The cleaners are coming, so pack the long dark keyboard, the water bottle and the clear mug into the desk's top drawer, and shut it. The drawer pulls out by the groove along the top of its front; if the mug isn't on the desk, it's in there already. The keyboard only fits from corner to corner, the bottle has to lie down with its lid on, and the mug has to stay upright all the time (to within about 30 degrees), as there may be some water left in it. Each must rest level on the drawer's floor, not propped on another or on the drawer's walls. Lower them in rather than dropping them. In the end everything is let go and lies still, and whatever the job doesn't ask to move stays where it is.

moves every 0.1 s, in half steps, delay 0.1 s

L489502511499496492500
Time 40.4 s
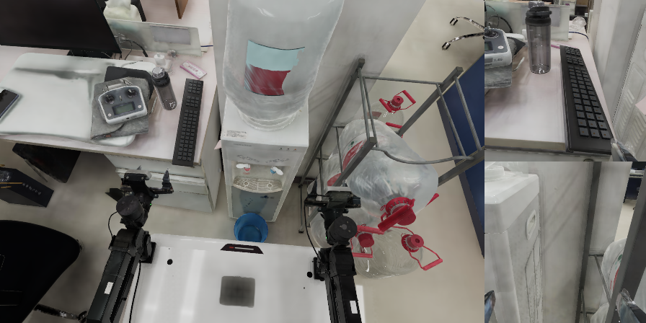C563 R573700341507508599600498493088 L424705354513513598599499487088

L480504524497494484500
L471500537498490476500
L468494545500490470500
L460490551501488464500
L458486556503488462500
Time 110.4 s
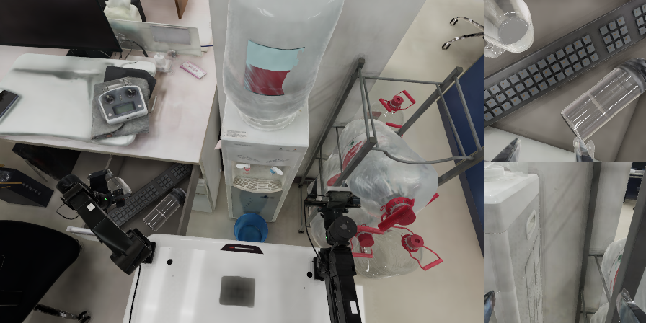C563 R573700341507508599600498493088 L389730333506592537597486518036

L498496504
L498496504
L498496504
L498496504
L498496502
hold
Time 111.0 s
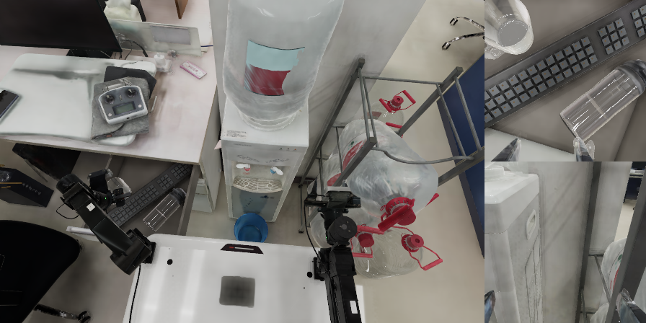C563 R573700341507508599600498493088 L389730333507592538597486518036

hold
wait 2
L484508479500498502464
L470516458498496504464
L461522443497498506479
L461524441497500506500
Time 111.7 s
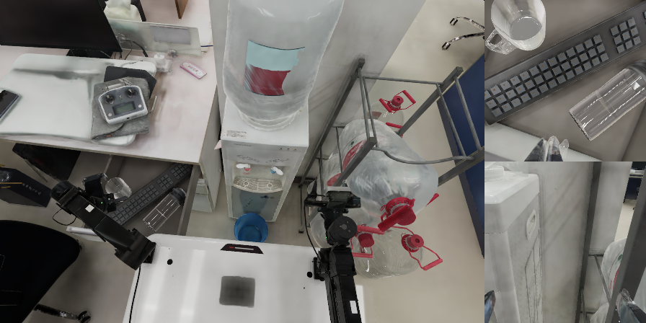C563 R573700341507508599600498493088 L385731328503592539597488522001

L463524443497500506500
L463524443497500506500
L461524443497500506500
L459524441497500506500
L472518458499502506500
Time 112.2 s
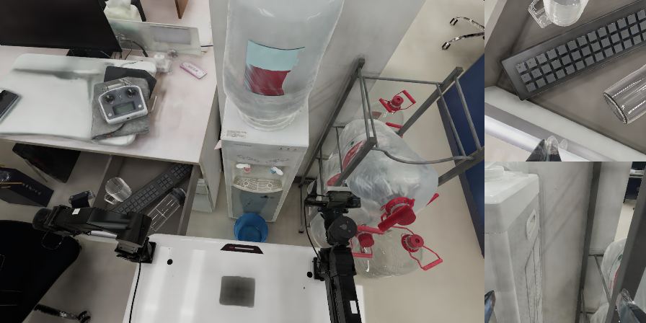C563 R573700341507508599600498493088 L375736314498593537596492526000

L473522460499502506500
L466530455499500506500
L461538445499498506500
L475526462499500506500
L486542481502502506500
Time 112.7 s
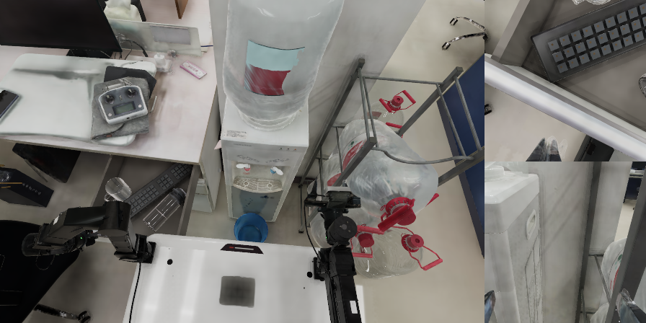C563 R573700341507508599600498493088 L366742303492593535596497529000

L493564493506502503500
L493566493506502503500
L492556501506502505500
L497556506506502505500
L501542518506502503500
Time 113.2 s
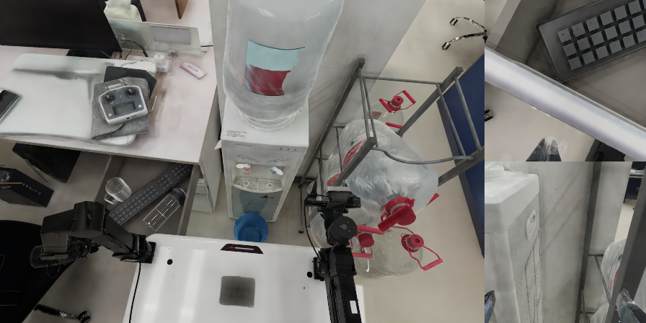C563 R573700341507508599600498493088 L365754301490592539596498529000

L502524526504502504500
L503510534506500501500
L509506533
L512504543510500499500
L515502561518504500500
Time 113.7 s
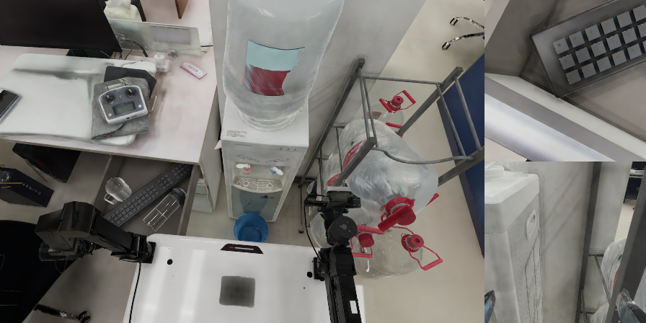C563 R573700341507508599600498493088 L364759306488591540596500529000

L519498585528508500500
L522494600534510499500
L522492595536510499500
L522492595536510499500
L520492595534510499500
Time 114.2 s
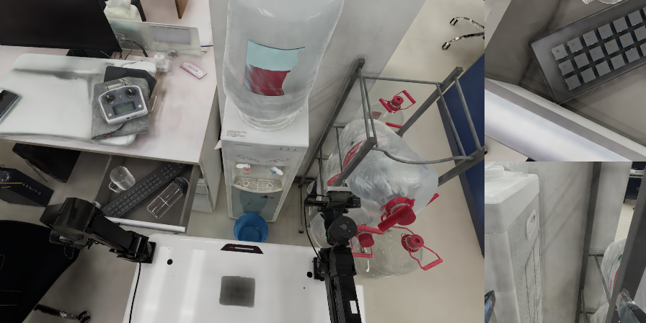C563 R573700341507508599600498493088 L366760320487586550597501525000

L520492597534510499500
L520488599536512499500
L520488599534512499500
L520488597534512501500
L520486595534512501500
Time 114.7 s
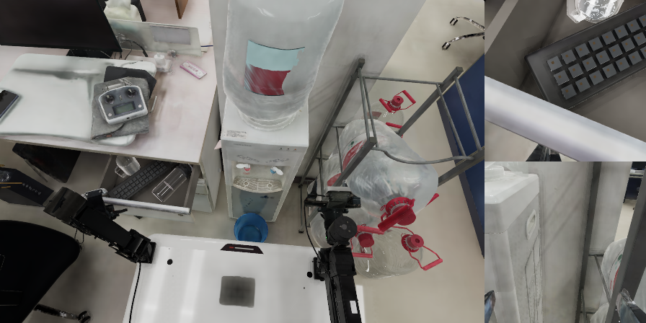C563 R573700341507508599600498493088 L368761339489575565598498519000

L520486593532512501500
L520486591532512501500
L520486593532514501500
L520484593530514503500
L519484589530512503500
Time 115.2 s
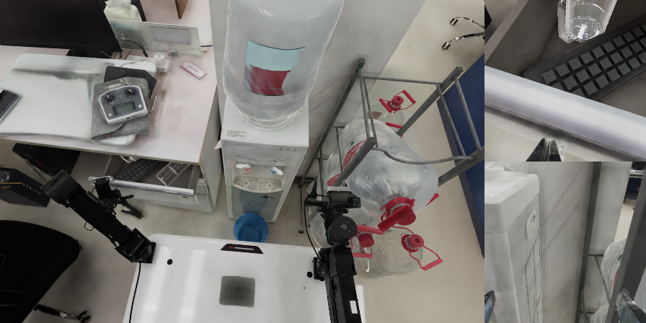C563 R573700341507508599600498493088 L371761358492561579599497513000

L519484589530512503500
L519484587530512503500
L519484585529512506500
L519484583527510506500
L519484583527510506500
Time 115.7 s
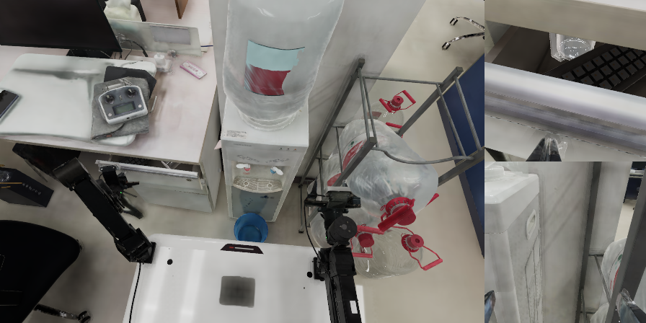C563 R573700341507508599600498493088 L374761379496544590600498505000

L515484557520508504500
L513484541516508503500
L509490535512504503500
L507496536508502501500
L507492538508504501500
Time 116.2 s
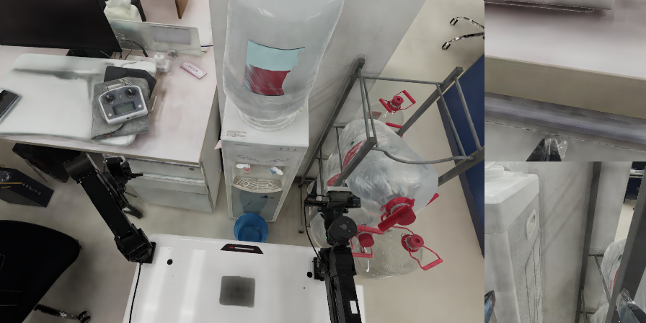C563 R573700341507508599600498493088 L376759390500534594600500500000

L506492522506504501500
L505492514
L505482492500502502540
L504474472496502502540
L506464449490504503534
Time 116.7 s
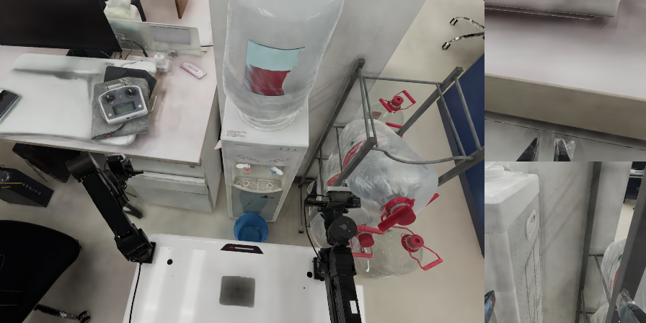C563 R573700341507508599600498493088 L377757390502534594600499499030

L499466434484500503514
L500476448486500501500
L510462447478500502540
L517442438468500501540
L517436438466500501530
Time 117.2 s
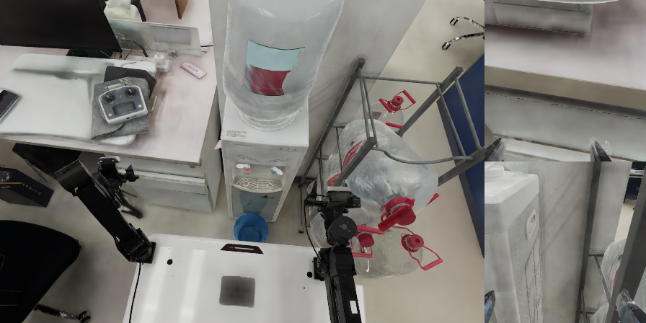C563 R573700341507508599600498493088 L377747378502544590600499498067

L517454440464498499511
L518472448468498497500
L514478457472498498500
L508494473482498500500
L503504486490498501500
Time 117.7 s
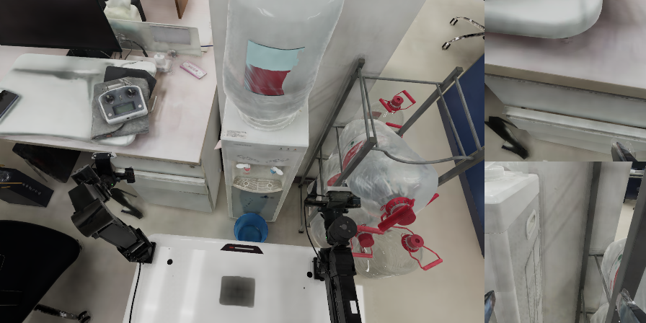C563 R573700341507508599600498493088 L381735368502562579600499498087

L497508492
L496504496
L496502498
L496502498
hold
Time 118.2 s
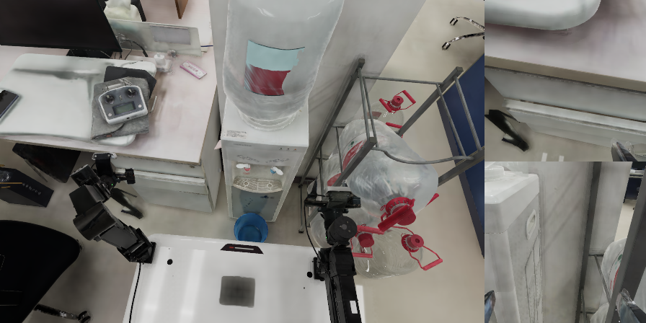C563 R573700341507508599600498493088 L381735368502563578600499499087

hold
hold
hold
hold
hold
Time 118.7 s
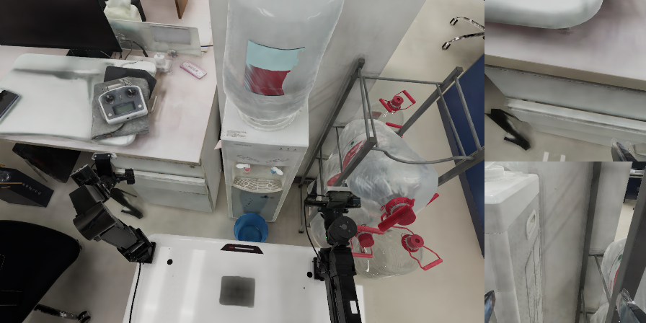C563 R573700341507508599600498493088 L381736367501563577600499499087

hold
hold
hold
hold
hold
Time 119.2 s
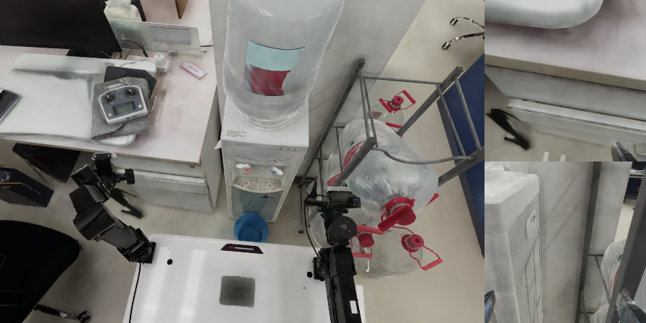C563 R573700341507508599600498493088 L381736367501563577600499499087

hold
hold
hold
hold
hold
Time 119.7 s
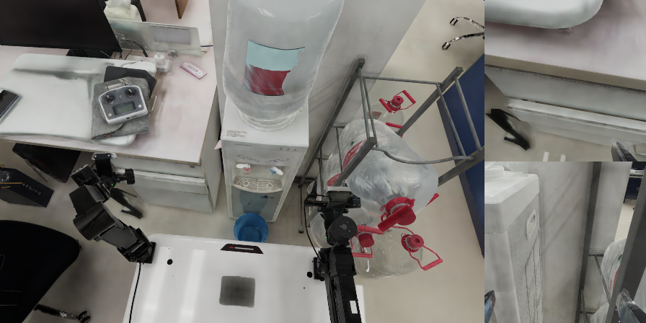C563 R573700341507508599600498493088 L381736367501563577600499499087

done
